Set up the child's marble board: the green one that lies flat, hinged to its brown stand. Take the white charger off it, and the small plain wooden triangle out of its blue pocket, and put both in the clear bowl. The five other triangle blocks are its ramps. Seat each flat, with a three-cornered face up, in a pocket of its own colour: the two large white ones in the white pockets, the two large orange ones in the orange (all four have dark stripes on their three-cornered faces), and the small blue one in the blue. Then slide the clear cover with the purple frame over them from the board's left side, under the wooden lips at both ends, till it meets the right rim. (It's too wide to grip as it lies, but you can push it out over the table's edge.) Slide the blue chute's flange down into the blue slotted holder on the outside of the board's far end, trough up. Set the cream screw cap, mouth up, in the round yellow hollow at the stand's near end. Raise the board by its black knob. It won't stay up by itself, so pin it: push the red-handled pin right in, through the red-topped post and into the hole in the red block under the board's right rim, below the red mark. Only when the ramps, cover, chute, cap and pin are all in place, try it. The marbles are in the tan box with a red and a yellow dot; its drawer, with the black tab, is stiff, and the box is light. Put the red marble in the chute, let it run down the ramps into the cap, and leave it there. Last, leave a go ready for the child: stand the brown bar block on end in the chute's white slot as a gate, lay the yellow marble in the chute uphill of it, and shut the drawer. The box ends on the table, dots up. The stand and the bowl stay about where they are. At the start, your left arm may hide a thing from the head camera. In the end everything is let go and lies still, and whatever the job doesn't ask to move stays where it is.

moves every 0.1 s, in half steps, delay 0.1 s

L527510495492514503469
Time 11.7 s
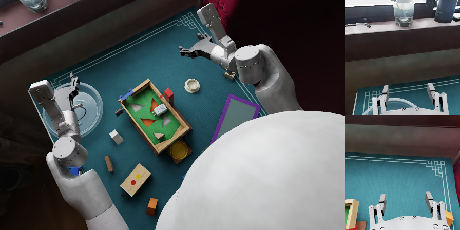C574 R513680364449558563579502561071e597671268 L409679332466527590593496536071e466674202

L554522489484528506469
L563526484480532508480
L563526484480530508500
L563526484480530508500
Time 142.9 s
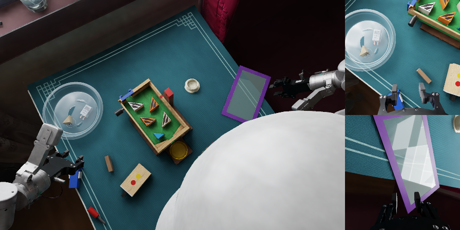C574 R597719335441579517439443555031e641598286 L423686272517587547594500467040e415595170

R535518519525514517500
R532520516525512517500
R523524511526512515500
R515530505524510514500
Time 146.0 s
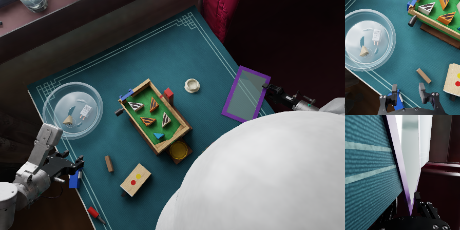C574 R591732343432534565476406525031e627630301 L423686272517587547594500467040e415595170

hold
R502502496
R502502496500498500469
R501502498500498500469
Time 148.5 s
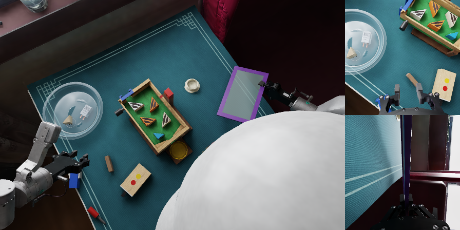C574 R581717341426523563484403516005e631622299 L428687273529584545594485469031e414600170

R458474495503494504496 L523500507497496479500
R460476496503494504496 L522500509496496480500
R447468490505488504496e508486493 L535500510495494473500
R459476493502492505496e509490491 L524498510499494479500
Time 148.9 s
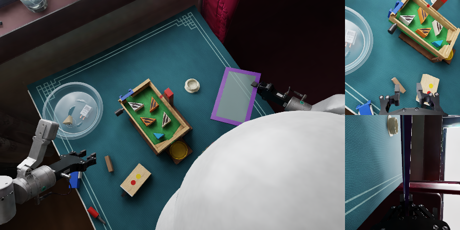C574 R571712339421520558485402513005e632620300 L435687274542580543590466473031e414607171

R468480489501494503496 L522498509499494479500
R450476480501490503496 L534502508496494471500
R460478491501494503496 L527504504496496480500
R458476495502492505496 L524502505496496480500
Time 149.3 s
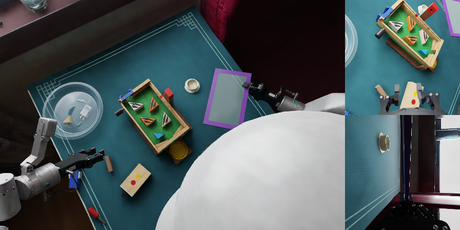C574 R562708336417517553487402511005e633618299 L441687275554572544584451478031e414613172

R445470489502488505496 L535502506496494471500
R459476493503494504496 L526502506499496479500
R458474495503494504496 L525504503496496480500
R444472488503490504496 L535504506494494471500
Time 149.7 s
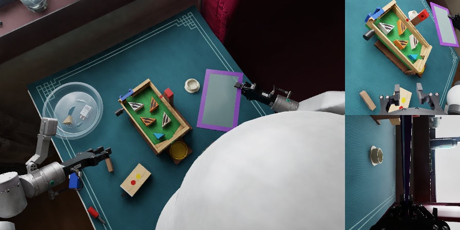C574 R554703334414515548488401510005e633617300 L447687277563564544576438481031e414618174

R456474494504492506496 L527504504497496479500
R457476492502492505496 L527504504496496480500
R442474487502488505496 L535502506494494471500
R455476491502492505496 L528504502497496479500
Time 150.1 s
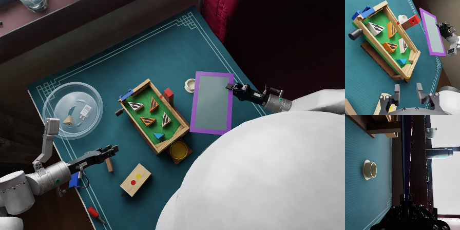C574 R544699331410512542490401508005e632616300 L454687278572553545564424486031e415624175

R455476491503492504496 L527506504496496480500
R442474487505490504496 L535502506494494471500
R456476494504494506496 L528504502495496478500
R453478491502492505496 L525506503496496480500
